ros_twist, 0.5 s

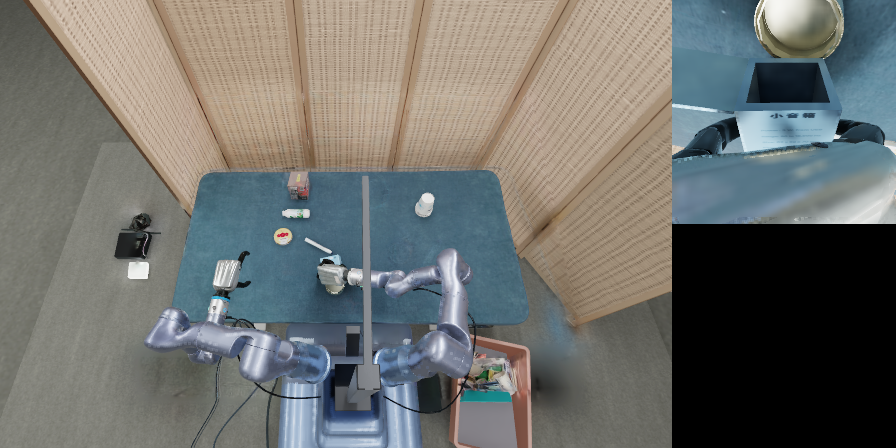R 365 70 96, 59 -4 -80, -18 97 -18, 69, tips -1 87 129, -10 143 143, -21 78 98, -34 85 78, -49 82 69. L 315 366 200, 47 -40 -79, 86 1 51, 90, tips -11 73 138, -1 151 141, 12 80 93, 28 85 80, 45 83 72. Camera -127 32 1411, 46 2 -89, 2 -100 -1

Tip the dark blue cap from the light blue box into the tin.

right_twist: {linear: {x: -0.024, y: -0.002, z: 0.005}, angular: {x: 0.10, y: -0.39, z: 0.07}}
right_gripper: {position: 0.023}
right_thumb: {thumb_x: 0.000, thumb_y: 0.000, thumb_z: 0.000}
right_index: {index_x: 0.000, index_y: 0.000, index_z: 0.000}
right_middle: {middle_x: 0.000, middle_y: 0.000, middle_z: 0.000}
right_ring: {ring_x: 0.000, ring_y: 0.000, ring_z: 0.000}
right_little: {little_x: 0.000, little_y: 0.000, little_z: 0.000}
left_twist: {linear: {x: 0.000, y: 0.000, z: 0.000}, angular: {x: 0.00, y: 0.00, z: 0.00}}
left_gripper: {position: 0.096}
left_thumb: {thumb_x: 0.000, thumb_y: 0.000, thumb_z: 0.000}
left_index: {index_x: 0.000, index_y: 0.000, index_z: 0.000}
left_middle: {middle_x: 0.000, middle_y: 0.000, middle_z: 0.000}
left_ring: {ring_x: 0.000, ring_y: 0.000, ring_z: 0.000}
left_little: {little_x: 0.000, little_y: 0.000, little_z: 0.000}
